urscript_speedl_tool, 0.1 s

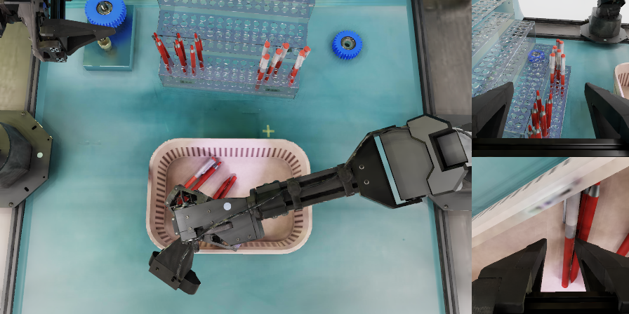R -26 759 50, 13 98 11, -84 5 54, 24. L -186 524 343, 99 13 9, 9 -1 -100, 62. Camera 793, 2 98 21, 100 -2 0

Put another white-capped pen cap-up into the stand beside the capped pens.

speedl(in_tool([-0.002, -0.003, 0.009, 0.00, 0.00, 0.00]), a=5) # right
rq_move(159) # right
speedl(in_tool([0.000, 0.000, 0.000, 0.00, 0.00, 0.00]), a=5) # left
rq_move(2) # left
